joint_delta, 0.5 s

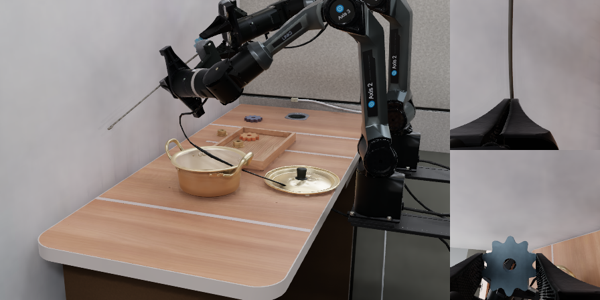R joints -12 97 -73 81 57 -26, 436 -18 278, 58 77 -28, 5 -38 -92, 52. L joints 15 100 -56 69 -54 17, 466 128 216, 84 -52 -15, -34 -29 -90, 3. Camera -157 1268 484, 37 -87 -31, -92 -39 0

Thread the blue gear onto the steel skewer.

R500510491491491506460 L500500500500500500497
